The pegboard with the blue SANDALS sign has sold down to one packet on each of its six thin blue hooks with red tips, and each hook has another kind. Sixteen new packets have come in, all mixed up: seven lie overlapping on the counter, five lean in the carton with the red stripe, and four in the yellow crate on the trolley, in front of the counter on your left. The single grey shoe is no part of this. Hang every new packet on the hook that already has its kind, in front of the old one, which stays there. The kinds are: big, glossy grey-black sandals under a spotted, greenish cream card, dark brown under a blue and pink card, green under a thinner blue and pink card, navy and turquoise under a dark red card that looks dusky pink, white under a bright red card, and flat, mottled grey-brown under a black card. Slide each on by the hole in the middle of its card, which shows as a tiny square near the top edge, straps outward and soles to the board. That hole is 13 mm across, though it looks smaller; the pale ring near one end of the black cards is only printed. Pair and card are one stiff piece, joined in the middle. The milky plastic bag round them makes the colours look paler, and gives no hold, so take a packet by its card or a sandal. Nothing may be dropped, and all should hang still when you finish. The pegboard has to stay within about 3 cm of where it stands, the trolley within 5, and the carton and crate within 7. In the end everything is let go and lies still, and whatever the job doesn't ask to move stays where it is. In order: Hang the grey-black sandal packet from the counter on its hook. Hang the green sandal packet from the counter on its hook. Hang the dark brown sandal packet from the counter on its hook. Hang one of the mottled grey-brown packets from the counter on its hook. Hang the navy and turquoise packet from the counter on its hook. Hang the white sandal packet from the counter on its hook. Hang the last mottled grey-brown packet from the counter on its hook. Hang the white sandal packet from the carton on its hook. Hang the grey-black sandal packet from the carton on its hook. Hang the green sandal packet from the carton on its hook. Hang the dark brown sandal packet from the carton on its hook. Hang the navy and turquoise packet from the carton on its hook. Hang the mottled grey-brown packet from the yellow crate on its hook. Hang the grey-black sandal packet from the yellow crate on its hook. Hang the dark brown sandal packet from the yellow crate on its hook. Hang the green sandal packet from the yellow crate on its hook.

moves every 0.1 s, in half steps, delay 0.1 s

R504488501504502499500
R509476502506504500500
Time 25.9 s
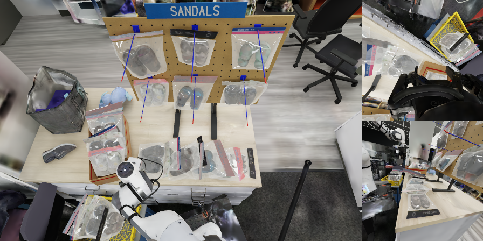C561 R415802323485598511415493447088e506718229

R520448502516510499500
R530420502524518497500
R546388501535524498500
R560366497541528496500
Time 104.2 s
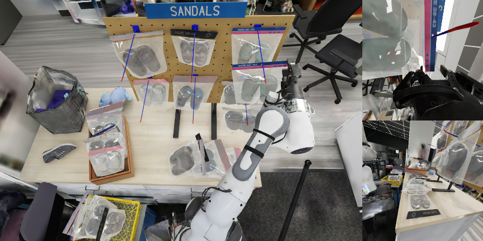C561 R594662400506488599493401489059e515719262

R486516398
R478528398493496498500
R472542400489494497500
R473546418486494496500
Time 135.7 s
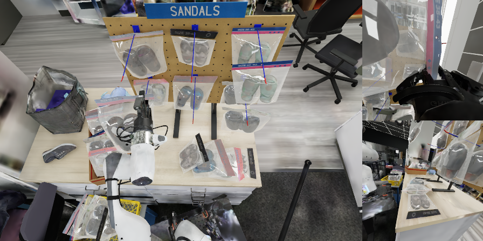C561 R451673381495492600486401492039e458733221

R501442523
R500440527
R498440530
R500450534
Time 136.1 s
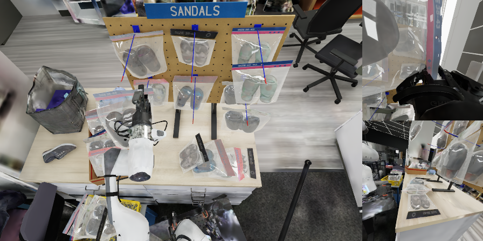C561 R452667383496492600485401492039e456733225

R500458534
R498472530
R497482526
R497488518
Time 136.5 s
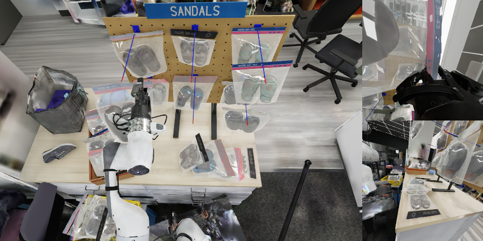C561 R452662387496492600485401492039e456731230

R497492511
R496492507
R497494505
R497494505
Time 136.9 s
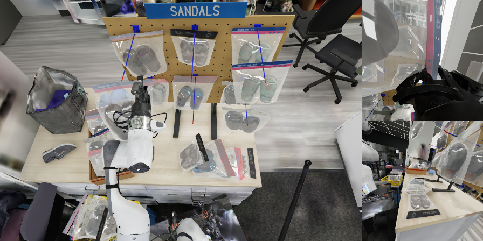C561 R452661388496492600486401492039e457731232

R499496504
R499496504
R499496502
hold
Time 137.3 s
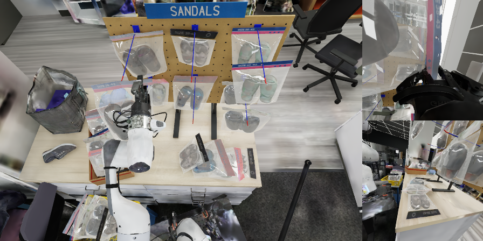C561 R452661388495493600486401492039e457730232

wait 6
R502500499
R502500501
R504500505
R503498510
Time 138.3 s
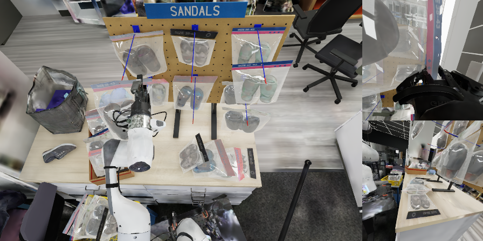C561 R451660389495492600486401491039e457730232

R503498511
R504496513
R504494513
R502494514
R502494514
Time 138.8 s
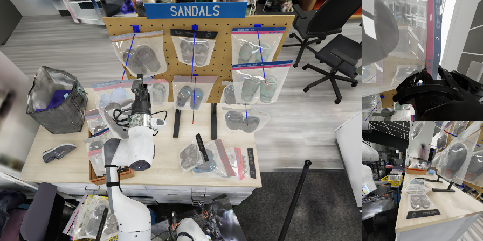C561 R452661390495492600486401492039e458729233

R502494514
R502494514
R502494514
R502496514
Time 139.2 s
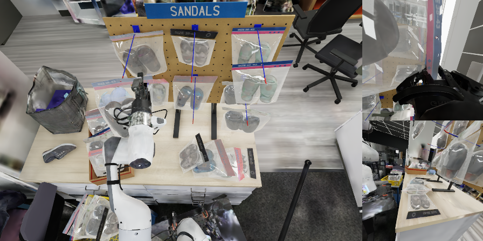C561 R452660391494492600486401492039e458729235

R502498514
R502498514
R503498511
R503498510
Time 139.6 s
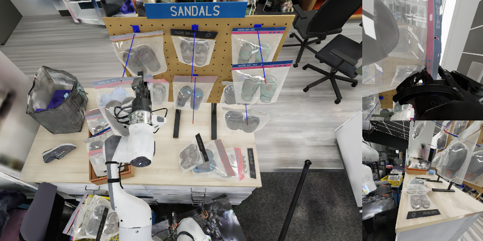C561 R452661393494492600486401492039e458729236

R502496506
R501496504
R501496504
R501498504
R501498504
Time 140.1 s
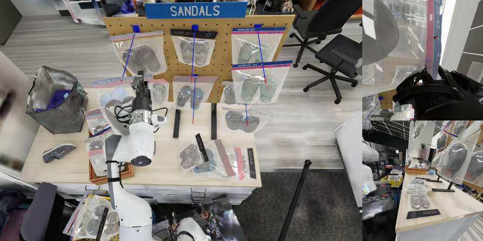C561 R452660393494492600486401491039e459728236

hold
hold
hold
hold
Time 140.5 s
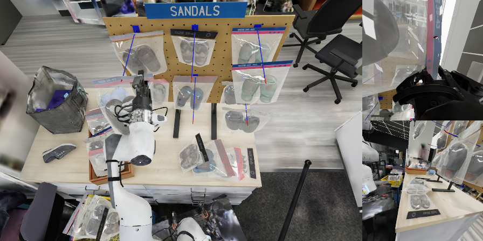C561 R452660394495492600486401491039e459728237

hold
R501502502
R502504506
R502506514
R504508520
R505506532
R506506540
R506502548
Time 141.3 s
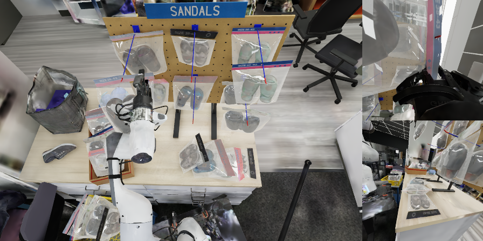C561 R452662397495492600486401492039e459728239

R506500555
R505496557
R503496560
R502496541
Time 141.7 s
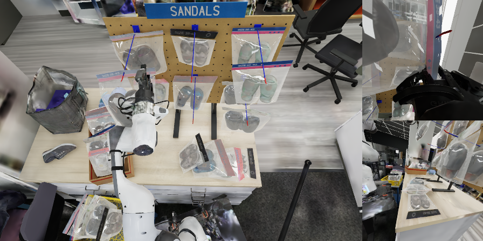C561 R453662405495492600486401492039e461727246

R501496537
R498496534
R495496533
R495496525
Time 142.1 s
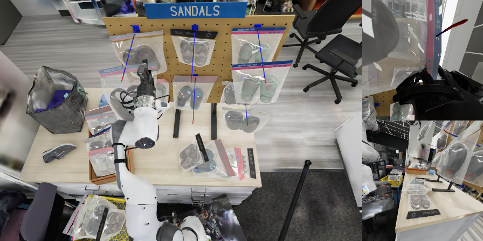C561 R454662411495492600486401492039e462726252

R496498522
R495498518
R495500518
R496500520
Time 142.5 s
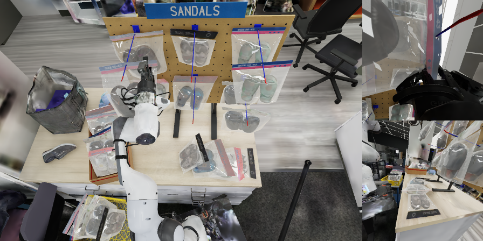C561 R454662414495492600486401492039e463726256

R498500520
R497502518
R497502511500500500523
R495502506500498500523
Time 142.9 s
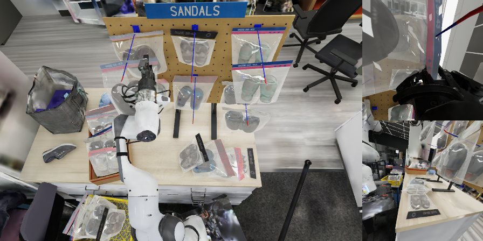C561 R455662417495492600486401491039e463726258

R492500502499498498524
R492504502499498498517
R493510504499500496508
R493512504
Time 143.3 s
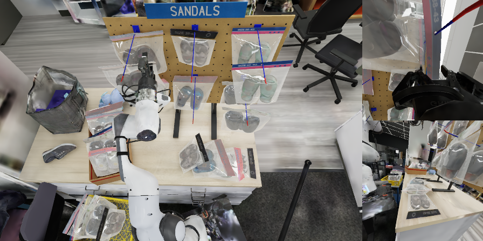C561 R455661417495491599487401490063e464726259

R495512504
R497510503
R501508502
R502506501
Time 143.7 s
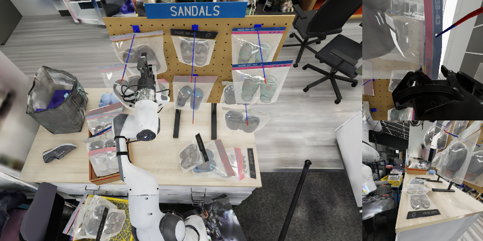C561 R454662417494492599487401491062e464726259

R502506499
R502504499
hold
hold
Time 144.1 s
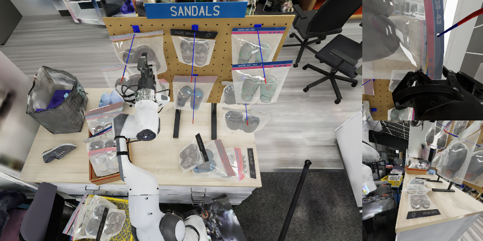C561 R454662418494492600486401491062e464726259

hold
hold
hold
hold
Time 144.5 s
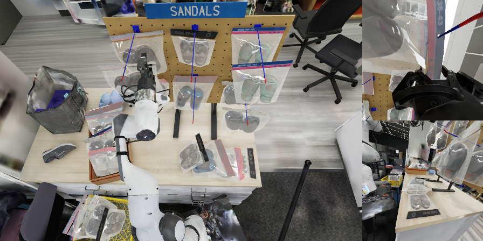C561 R454662418495492600486401491062e463726259

hold
hold
hold
hold
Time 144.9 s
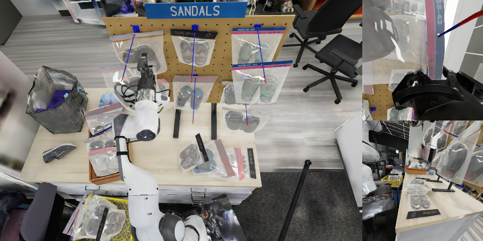C561 R454662418495492600485401491062e463726259

hold
hold
hold
hold
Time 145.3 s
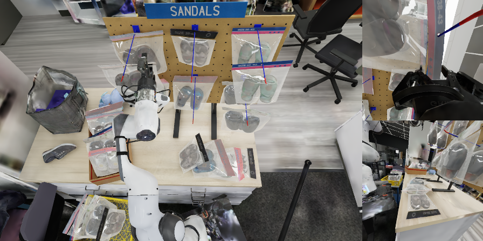C561 R454662417495492600485402491062e463726259

hold
hold
hold
hold
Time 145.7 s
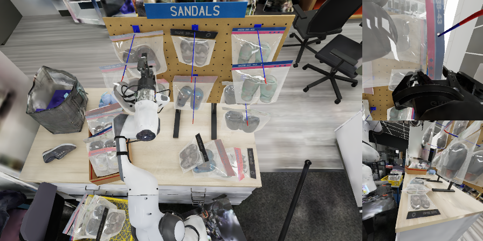C561 R454662417495492600485402491062e463726259

hold
hold
hold
hold
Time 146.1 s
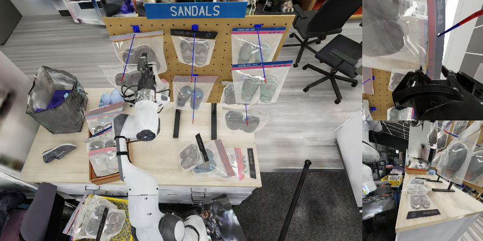C561 R454662417495492600485401491062e463726259

hold
hold
hold
hold
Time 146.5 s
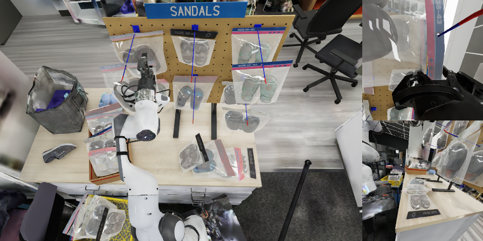C561 R454662417495492600486401491062e463726259

hold
hold
hold
hold
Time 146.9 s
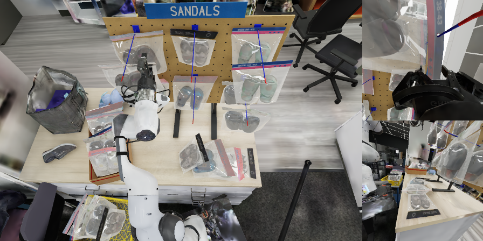C561 R454662417495492600486401491062e463726259

hold
hold
hold
hold
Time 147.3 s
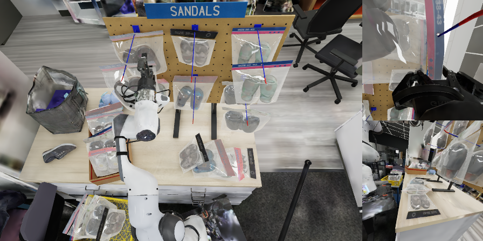C561 R454662417495492600486401491062e463726259

hold
hold
hold
hold
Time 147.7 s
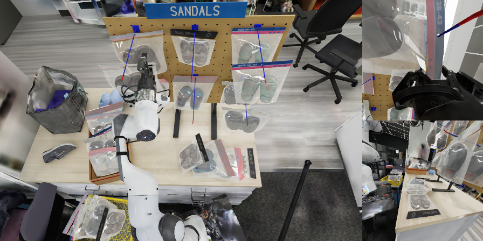C561 R454662417495492600486401491062e463726259

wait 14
R500500494
R500500485
R497500463
R496502445
